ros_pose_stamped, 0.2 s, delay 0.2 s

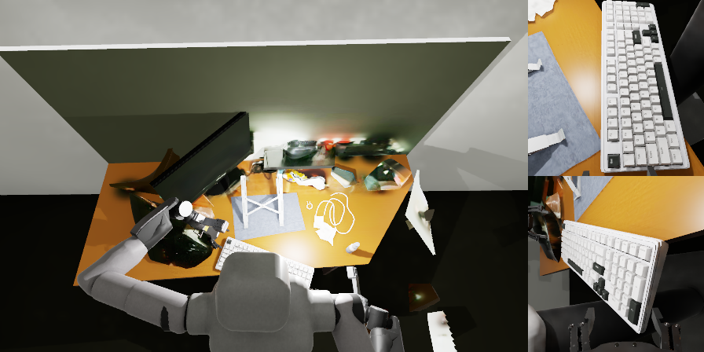R 77 -213 71, 39 73 -56, -3 -60 -80, 70. L 294 165 89, -20 -52 -83, -93 36 0, 70. Camera -8 0 1258, 46 -1 -89, -1 -100 1
right_pose: {position: {x: 0.0769, y: -0.2134, z: 0.0707}, orientation: {x: -0.877, y: 0.104, z: -0.169, w: 0.437}}
right_gripper: {position: 0.0704}
left_pose: {position: {x: 0.2941, y: 0.1647, z: 0.0890}, orientation: {x: 0.542, y: -0.788, z: 0.165, w: 0.241}}
left_gripper: {position: 0.0704}

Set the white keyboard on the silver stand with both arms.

right_pose: {position: {x: 0.0637, y: -0.2004, z: 0.0690}, orientation: {x: -0.872, y: 0.122, z: -0.155, w: 0.449}}
left_pose: {position: {x: 0.2942, y: 0.1647, z: 0.0890}, orientation: {x: 0.542, y: -0.788, z: 0.165, w: 0.241}}
